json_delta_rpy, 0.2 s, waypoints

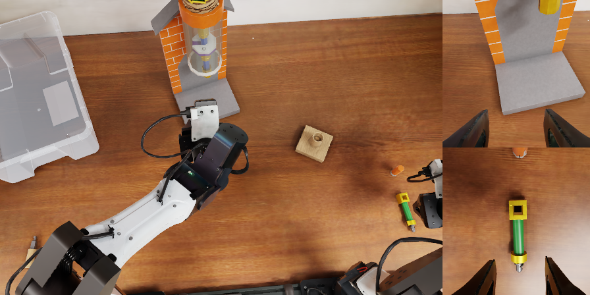R 165 -437 91, 26 1 -97, 6 -100 1, 35. L 375 48 152, 86 11 -51, 9 -99 -6, 41. Camera 23 29 893, 37 -3 -93, -8 -100 0

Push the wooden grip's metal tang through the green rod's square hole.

{"right": {"position": {"x": 0.1, "y": -0.2, "z": 0.0}, "rotation": {"roll": -0.1, "pitch": 0.0, "yaw": 0.0}, "grip": 0.36}, "left": {"position": {"x": -5.7, "y": -0.4, "z": 16.7}, "rotation": {"roll": -4.1, "pitch": -1.1, "yaw": 0.6}}}
